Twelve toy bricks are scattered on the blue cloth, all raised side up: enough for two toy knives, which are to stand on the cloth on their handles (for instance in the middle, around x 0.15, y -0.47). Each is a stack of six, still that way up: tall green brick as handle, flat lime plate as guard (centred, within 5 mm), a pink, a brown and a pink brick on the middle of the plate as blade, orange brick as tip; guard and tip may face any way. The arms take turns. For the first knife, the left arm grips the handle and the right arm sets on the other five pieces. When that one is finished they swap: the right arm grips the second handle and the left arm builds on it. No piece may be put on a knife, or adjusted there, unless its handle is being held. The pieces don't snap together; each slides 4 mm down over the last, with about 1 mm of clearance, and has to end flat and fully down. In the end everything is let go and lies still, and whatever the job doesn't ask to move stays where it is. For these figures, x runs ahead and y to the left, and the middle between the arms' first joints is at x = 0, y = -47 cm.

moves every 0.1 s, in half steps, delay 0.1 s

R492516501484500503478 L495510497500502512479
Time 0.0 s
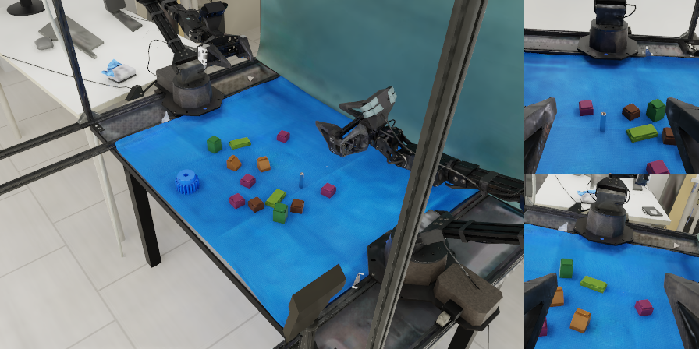C540 R537652481438504578577484562074 L487647550563505422423491437073

R484532503470498505478 L489520494500504524479
R476542504460498504487 L484522490499504531488
R473536506458500505500 L482518489499504531500
R473534508458502505500 L484512488499504531500
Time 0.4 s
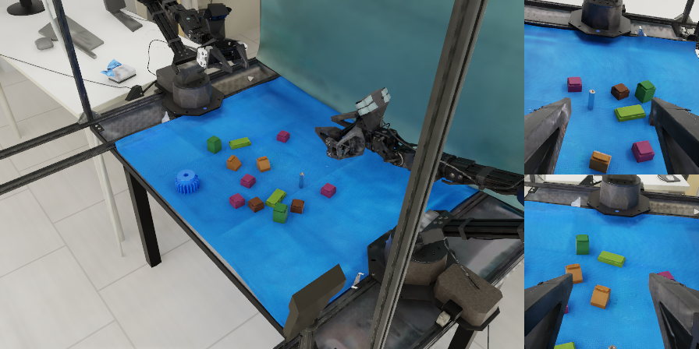C540 R534661480437520575576498565052 L486653549560517422425479438053

R471534507458504505500 L484510488497502531500
R471534507458506503500 L484512488499502533500
R471534507458508501500 L484514486501500532500
R471534507459510498500 L484514486503500532500
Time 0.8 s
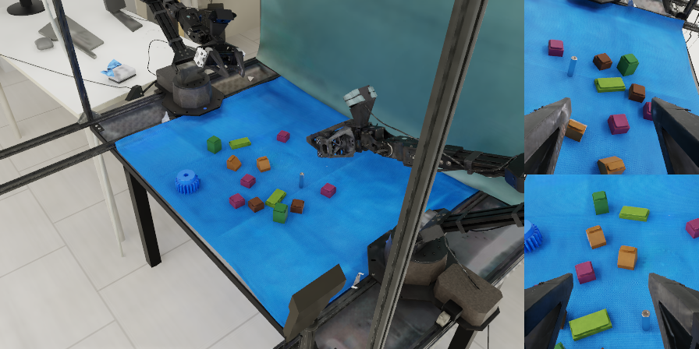C540 R530669480438540568578518560052 L484657548555529422430464438053

R471532507463512496500 L486514486505498532500
R471532507467512493500 L486514486507496529500
R473532508468510491500 L486514486507496529500
R473532510468510491500 L486512486508496525500
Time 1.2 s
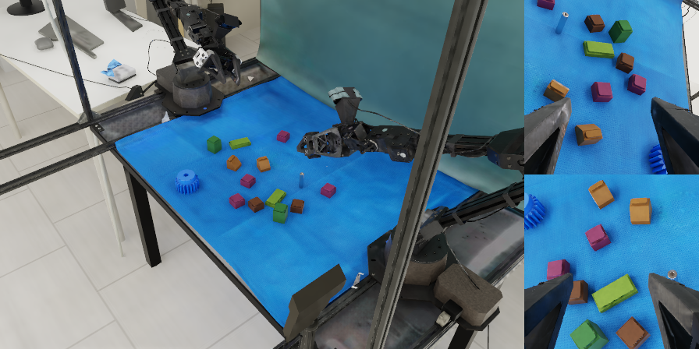C540 R525678480445559559583530547052 L482662546549543424441452435053

R473530510465514494500 L486514488510496527500
R471530509465518496500 L486514488512494526500
R471530509465518496500 L486514488510492527500
R471530509467518493500 L486514486512492526500
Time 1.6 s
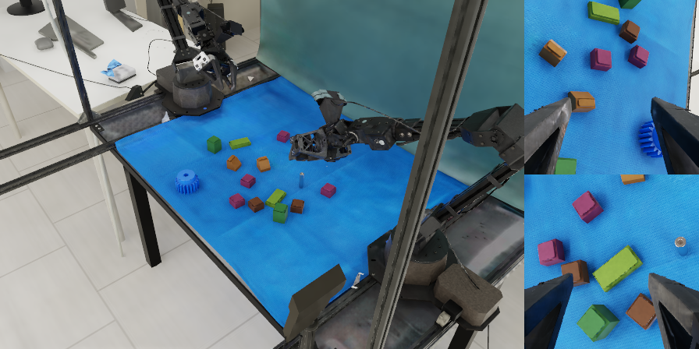C540 R521687481454575548589535531052 L479667544543557430454447429053

R471530509467520493500 L486514488514492524500
R469528509468522493500 L486514488514490524500
R469528509470522493500 L486514488516490522500
R471528509472522490500 L486514488518488521500
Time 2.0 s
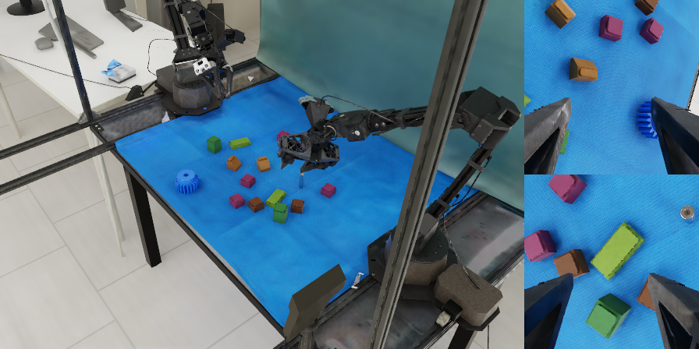C540 R516695482465587535594533510052 L477672543536570439469447421053

R469528509472524490500 L486514488517488519500
R471528509474524490500 L486514488519486519500
R471528509474524490500 L488514488519484517500
R471526509476526490500 L488512488521484515500
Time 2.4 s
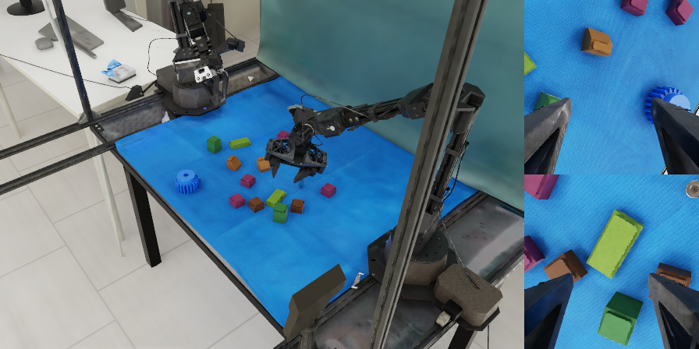C540 R512704483478595522596525489052 L475677541530582452484455412053

R475524508478526489500 L488512488520484513500
R477520508480526489500 L488512488520482511500
R479516509482528489500 L488512488520482509500
R483512509482528491500 L488512488521482507500
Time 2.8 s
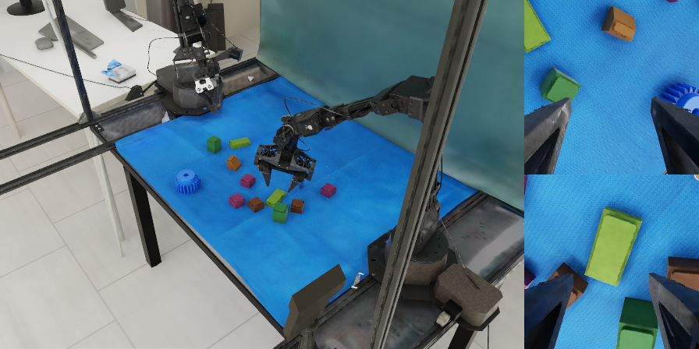C540 R509712484490599511594513469052 L472682539526591468498467406053

R487508506482530491500 L486514490523482504500
R491504506484530488500 L488512490523480502500
R493500507486530488500 L488512490524480500500
R495496509491522493500 L488512490524480498500
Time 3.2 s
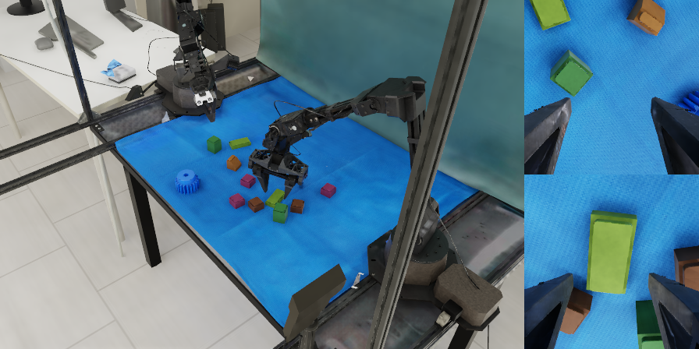C540 R507718484500600500587500451052 L470687538525596486512483402053

R495494509498512498500 L488514490524480496500
R498486511 L488512490523478492500
R498480512 L488512490523478490500
R498478511 L488510490522480488500
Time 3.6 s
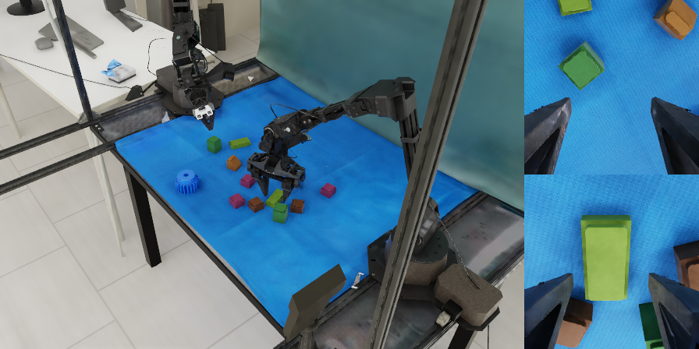C540 R507720484502600497585496447052 L467692537528596506526498403053

R496478511 L490510489522480486500
R496476511 L490510489521478482500
R498480511 L489512492521478480500
R497482509 L488510490521480478500
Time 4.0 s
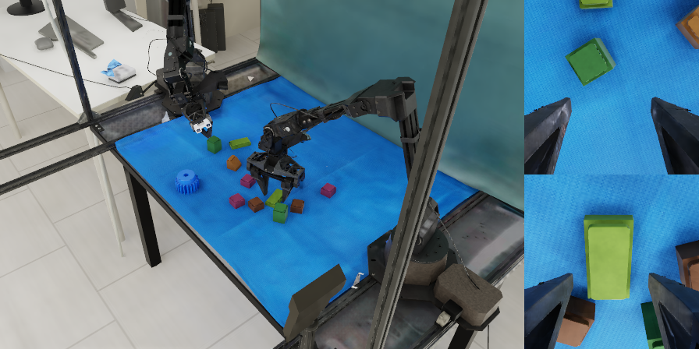C540 R507719484502600497585497447052 L464696535533591525539511409053

R499486506 L490508489519480477500
R499490504 L490508489518480473500
R498494502 L491508491518480473500
L491508493517482469500
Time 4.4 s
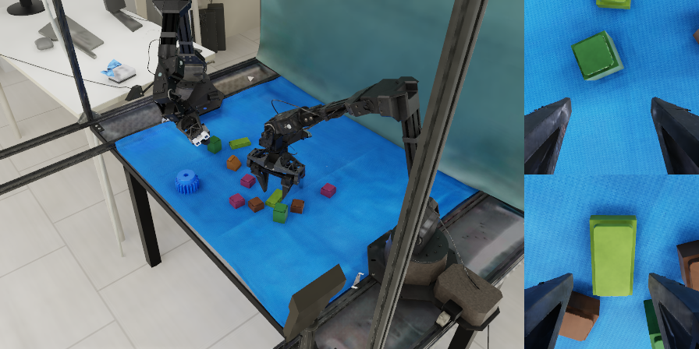C540 R507717485501600498585499447052 L462701534540582541552516416053

L491510493517482467500
L493510493515482465500
L495508495515482465500
L497506496514484463500
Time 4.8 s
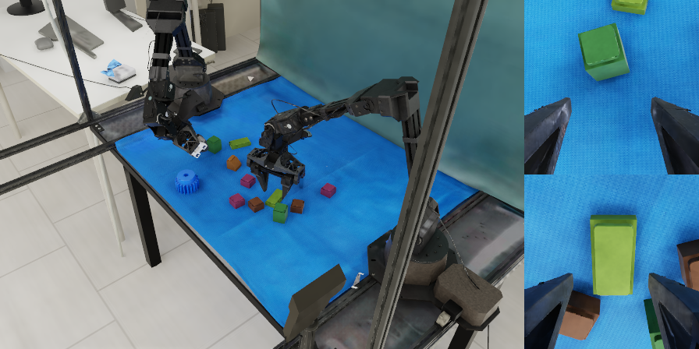C540 R507717485501600498584499447052 L460706533548569554563515424053

L498504498513486466500
L500498498508490472500
L502494498506490473500
L504492499505488471500
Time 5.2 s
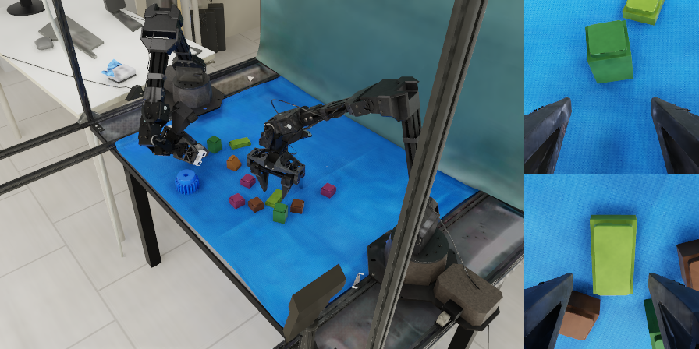C540 R507717485501600498584499447052 L459710534554553565573509432053

L502492502506488473500
L502492500503492479500
L504492499500496486500
L502488498498500490500
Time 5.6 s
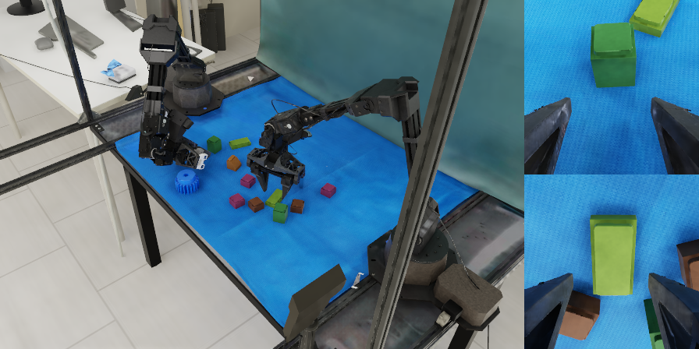C540 R507717485501600498584499447052 L459712534556544570577503436053

L501482496497500494500
L499480494
L499478494
L499478494
L499478494
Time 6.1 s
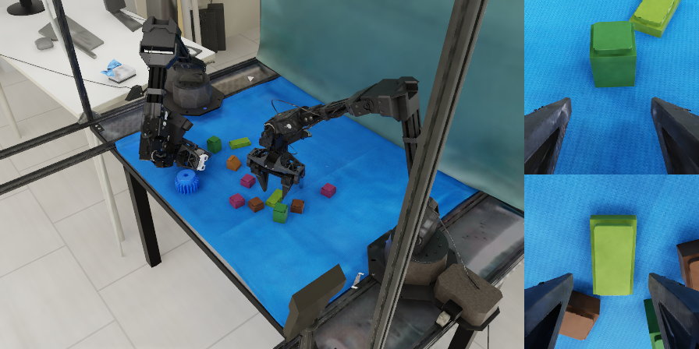C540 R507717485501600498584499447052 L459712534557543570577502437053

L499482496
L499486496
L499490496
L500494498
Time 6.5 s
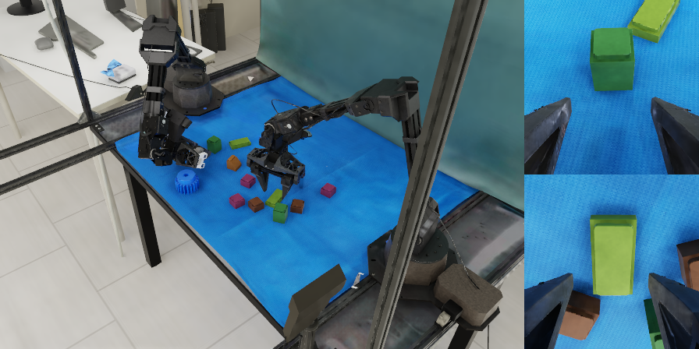C540 R507717485501600498584499447052 L459711534557543570577501436053

hold
hold
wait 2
R505510503 L507494505
R507520503 L511486508
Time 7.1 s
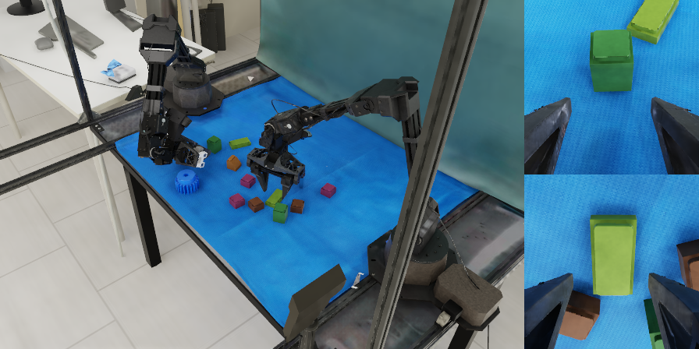C540 R507717485501600498584499447052 L459710534557544569577500436053

R509524503498502500500 L517496518
R512532498 L523510527502498500500
R513536494495502497500 L525520528
R513536492495500495500 L525520526502494500500
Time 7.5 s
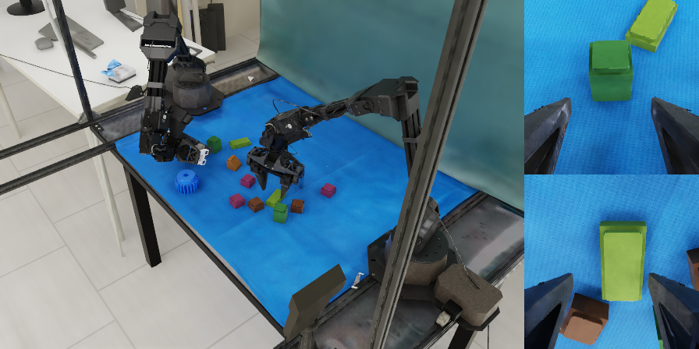C540 R506718487498600500584502445052 L461710536558544569577499436053

R513530492495500495500 L517514519
R515524492495500495500 L515514520
R515522492495500495500 L515514520
R515520492495500495500 L515514518
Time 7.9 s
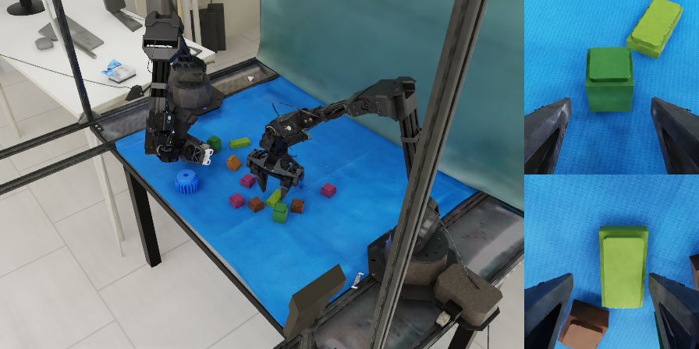C540 R506720487498600500584502445052 L463711538557544569578499437053

R515520492495500495500 L515514516
R515520492495500495500 L515514518
R509516492 L513512516
R505510495 L513510516
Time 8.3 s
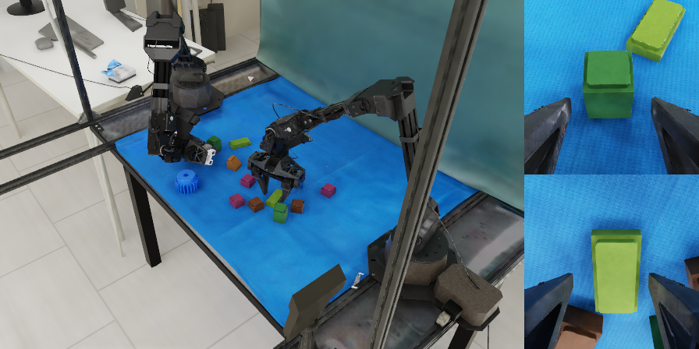C540 R507721486500600499584500445052 L464713539557544569578499437053

R504506497 L511510517
L510510515
L508508513
L508506511
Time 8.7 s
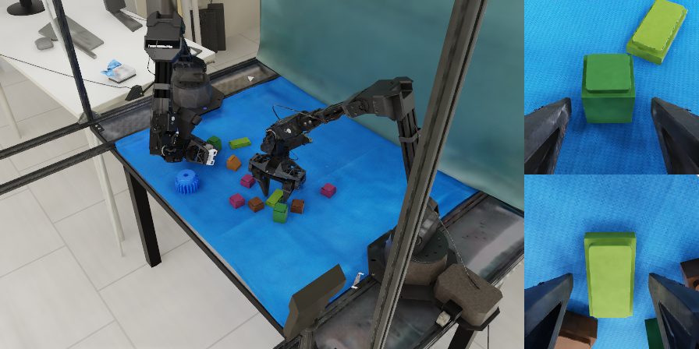C540 R508722486500600498584498446052 L465714540557544569578499437053

L508506511
L508506511
L505506507
L503504506
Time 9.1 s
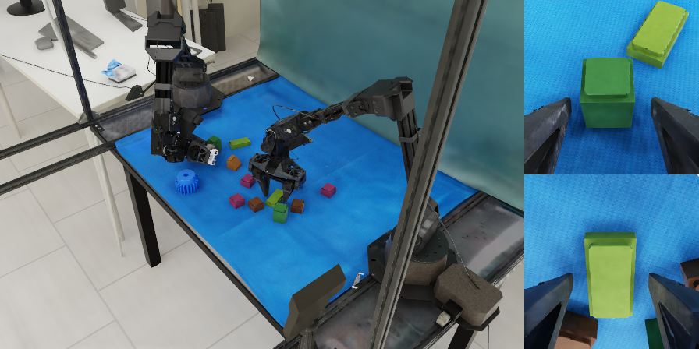C540 R507722486500600498584498446052 L466714541556544570578499438053

L499504504
L501504504
hold
hold
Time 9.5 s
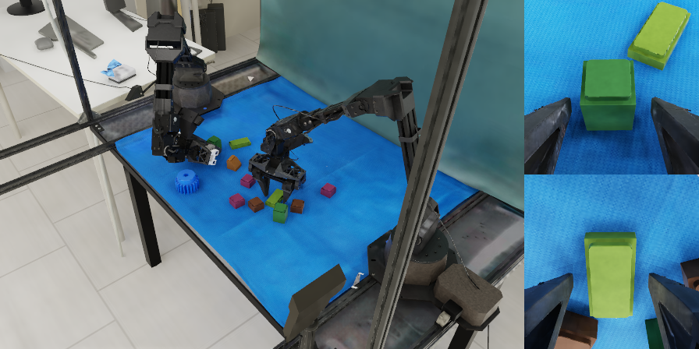C540 R507722486500600498584498446052 L466714542556544570578499438053

hold
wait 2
R500498500500500500464 L500500500500500500463
R500500500500500500464 L500500500500500500463
R500500500500500500477 L500500500500500500476
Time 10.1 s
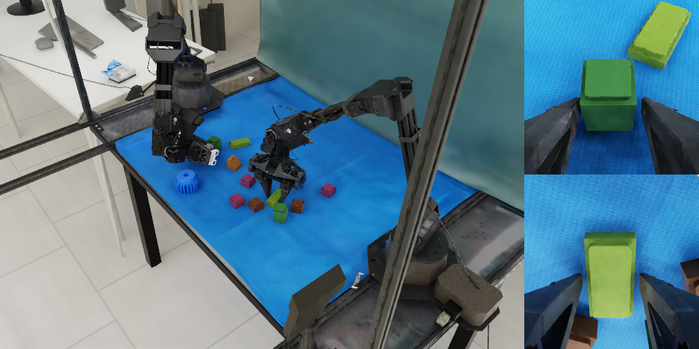C540 R508722486500600498584498446031 L466714542556544570578500438031

R498498500500500500485 L500500500500500500486
R500500500500500500485 L498500498500500500486
R500498500502500500485 L500500500500500500486
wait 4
L500484498497502505490
L502466500495504509490
L510458496485506521490
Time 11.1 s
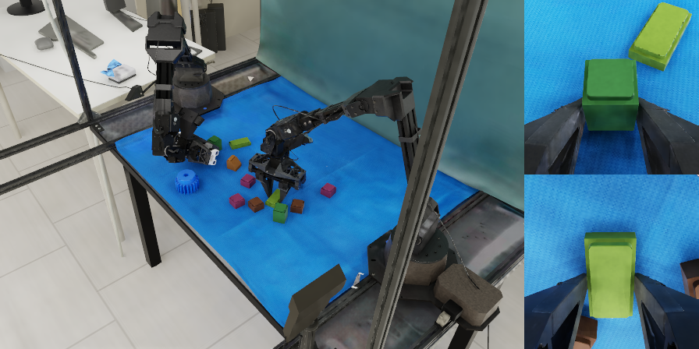C540 R508722486501600498584498446031 L466714542556544570578500437031

L519458495476508530490
L530466495471508535490
L534470497471508533490
L538476496471508531490
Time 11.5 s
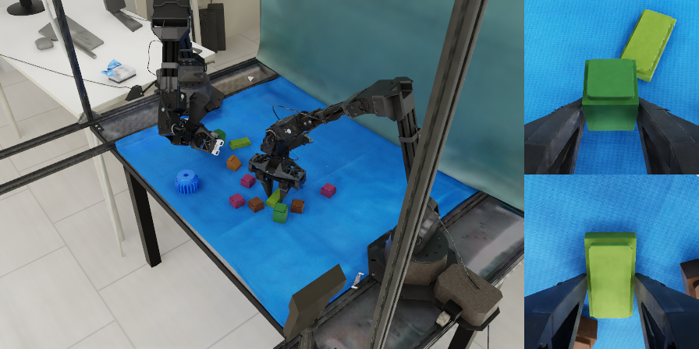C540 R508722486501600498584498446031 L471707542549563560573507433031

L540480496472508529490
L540484496474508525490
L540486496473510523490
L541486491473512519490
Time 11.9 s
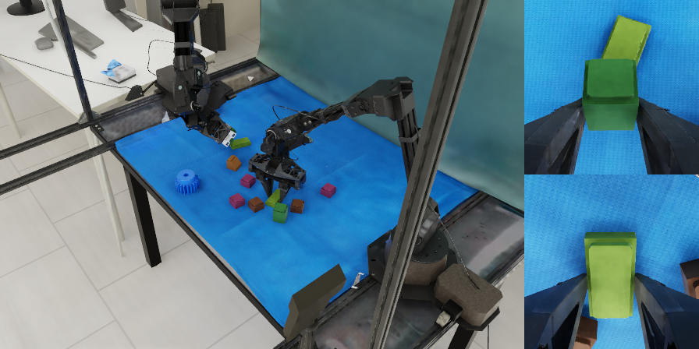C540 R508722486501600498584499445031 L479704543540579547569508428031

L543488493472514517490
L543488493474514514490
L543490491476514512490
L543488493475514510490
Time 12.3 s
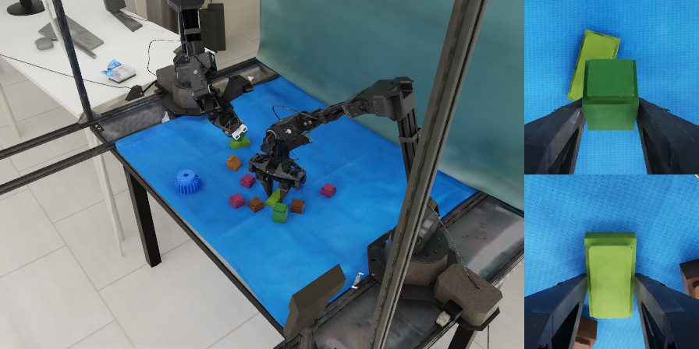C540 R508722486501600498584498445031 L487703543535588532562503422031

L545488491475516508490
L545490493477516506490
L545490491476518504490
L545490493478518502490
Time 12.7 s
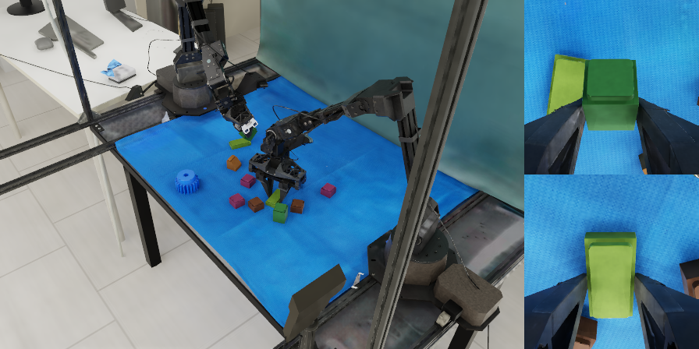C540 R508722486501600498584498445031 L495702543533593517554496416031

L545490491480518499490
L547490490481518497490
L547490490481520495490
L547490490481520493490
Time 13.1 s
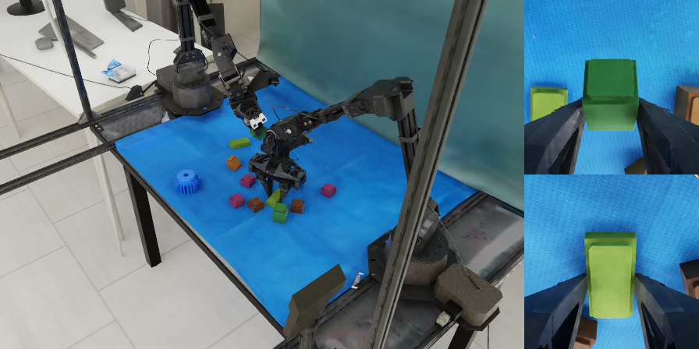C540 R508722486501600498584498445031 L502701543534594505546488412031

L547490490483520493490
L549492490484520490490
L549490490484520490490
L549492490486520488490
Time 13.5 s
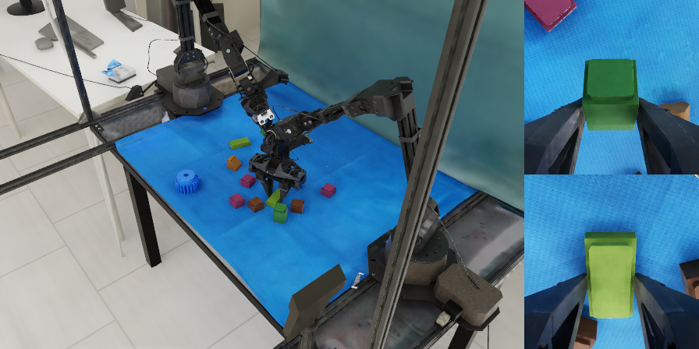C540 R508722486501600498584498445031 L511701543538592492533478408031

L551490490486520488490
L551492490488522486490
L549496490488520486490
L549498490490520485490
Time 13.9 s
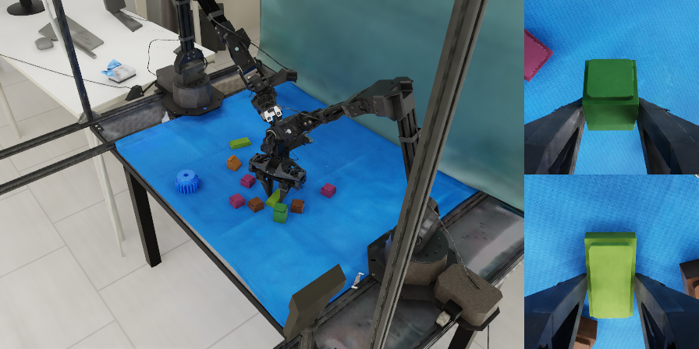C540 R508722486501600498584498445031 L518700543542589483521472407031

L547500490492520485490
L549500492493520483490
L549502490493520483490
L549502490495520481490
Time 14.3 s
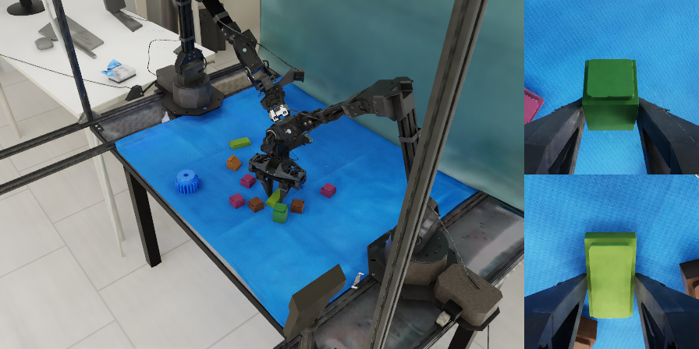C540 R508722486501600498584498445031 L527701543548584473506467406031

L551500490495520481490
L551500490497522478490
L551500492495520479490
L553498489495520479490
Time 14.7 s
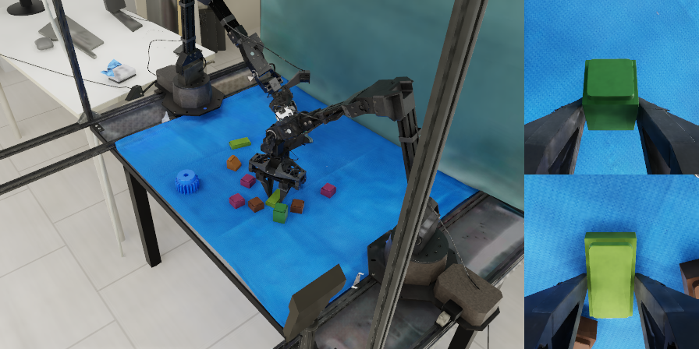C540 R508722486501600498584498445031 L533702543552579468493466406031

L553498489496520476490
L555498489496518476490
L559494487496518474490
R500480500500504500490 L559492487498518472490
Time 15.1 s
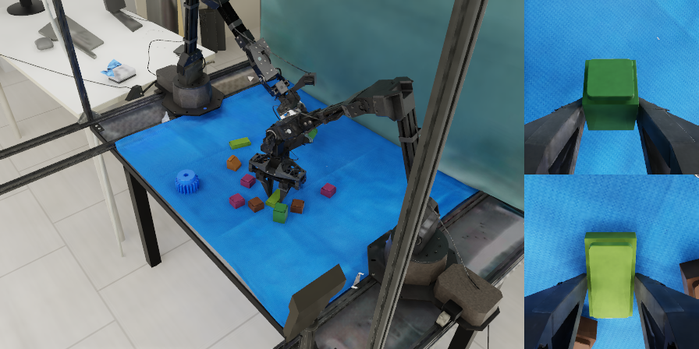C540 R508722486501600498584498445031 L541705543558572461477469408031

R502458500500506500490 L558490485498518472490
R511434506500516502490 L553490487498514474490
R519422515500522502490 L551488488498512474490
R524418521502526502490 L547488488498510476490
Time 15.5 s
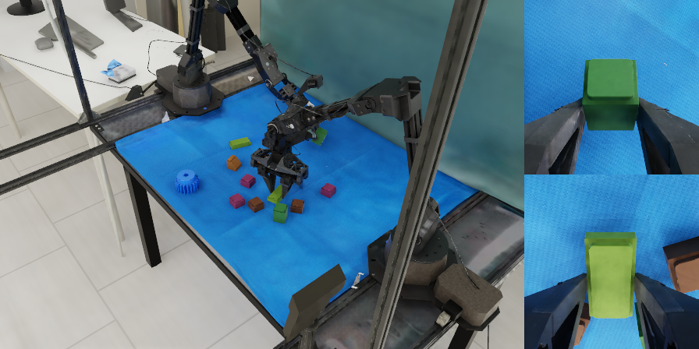C540 R510716485502600497581497441031 L547706543562566457466474410031

R532422525503528504490 L545486489497510478490
R543426528503528504490 L545486489496510476490
R547428529502528502490 L545488489498510476490
R552440536502528502490 L545490489500510476490
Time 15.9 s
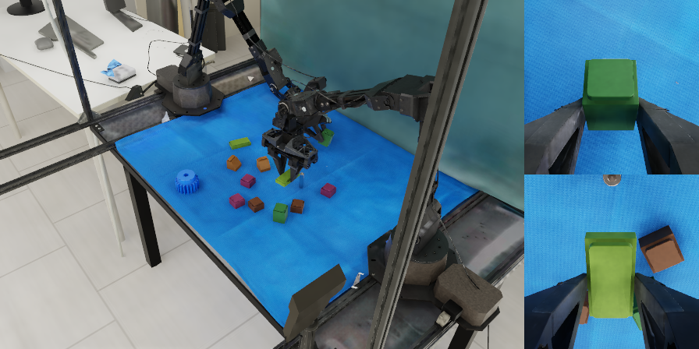C540 R516703489501600497570498429031 L551707543566560454458479412031

R556448544502528502490 L545488491500510474490
R552456548502528502490 L543488491498508476490
R553466554502530502490 L541490491498508476490
R553476562502530502490 L541494491500508476490
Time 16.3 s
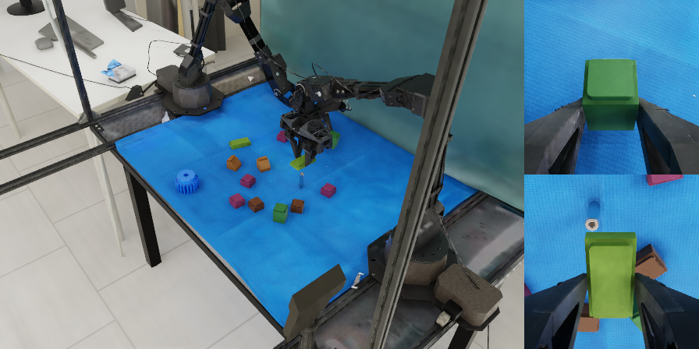C540 R527696496500600497558498418031 L556709542569554452451486414031

R546482557502526500490 L537492492500508476490
R544490562502528500490 L531496493500508478490
R545500566500530500490 L529498491502508475490
R538506559500526500490 L525494492501508480490
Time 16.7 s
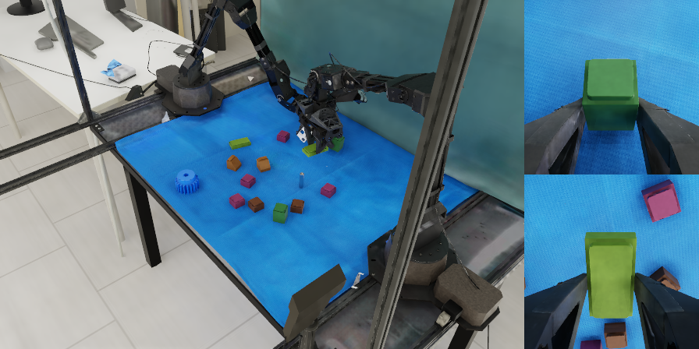C540 R536692506499600498543499410031 L559712542572548450445495417031

R540508562500528500490 L519494493497504484490
R541512568500532500490 L517496493496500488490
R533512555500526500490 L515492494495500493490
R536512559500530500490 L513494492497500494490
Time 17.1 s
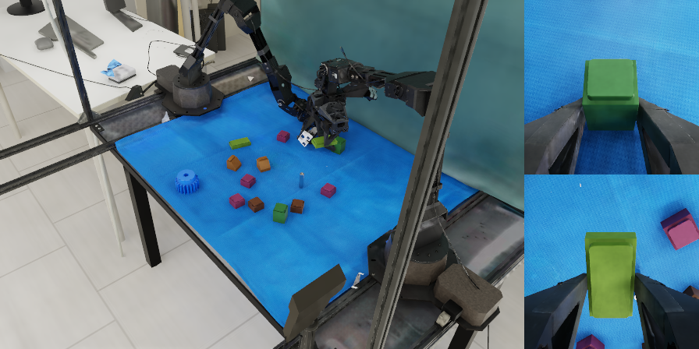C540 R543694516499600499527499404031 L560714542573545448443499418031

R537514565500534500490 L511500492
R542518570500538500490 L509500494
R546520572500540500490 L507500495
R543518568500540500490 L505498495
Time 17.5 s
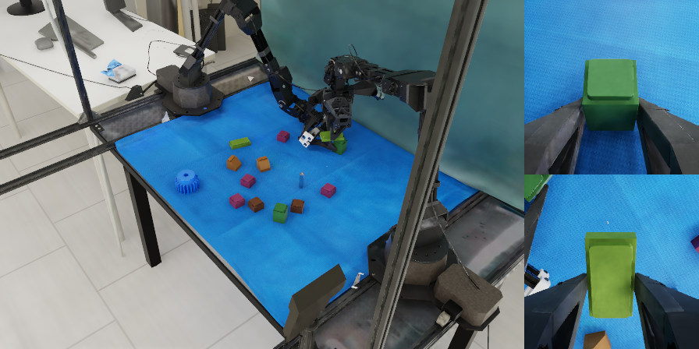C540 R552696528498600499504499400031 L561714542574543448443499418031

R539516565500540500490 L505498495
R536514561500540500490 L503500495
R536514557500540500490 L503500495
R533514551500538500490 L503500495
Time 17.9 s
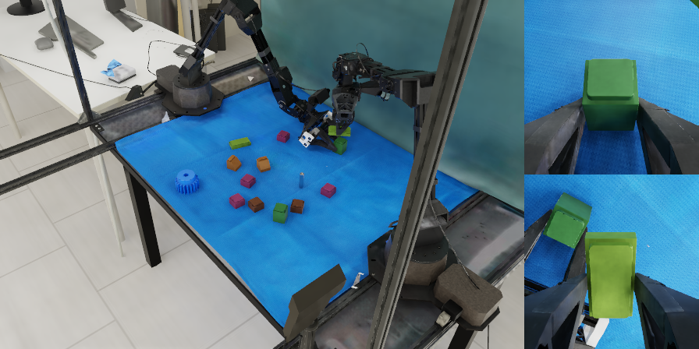C540 R558699537498600499482499402031 L561714542574543448443499418031

R528514550500538500490 L503500495
R518510536500526500490 L503500495
R515512530500524500490 L503500495
R515512530500528500490 L505498495
